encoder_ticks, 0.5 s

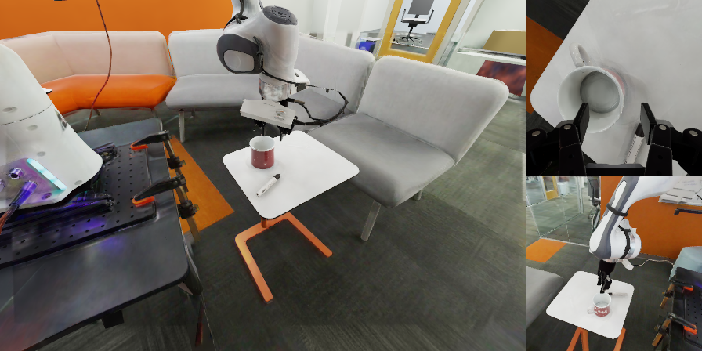R joints -6 37 11 -128 42 170 -84, 529 46 130, 10 24 -96, 68 -72 -11, 56. Camera 237 -488 503, 32 67 -67, 90 -44 -1
1977,2472,2168,587,2530,3978,1093,56

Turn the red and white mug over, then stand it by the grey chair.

1953,2507,2192,610,2537,3997,1056,56
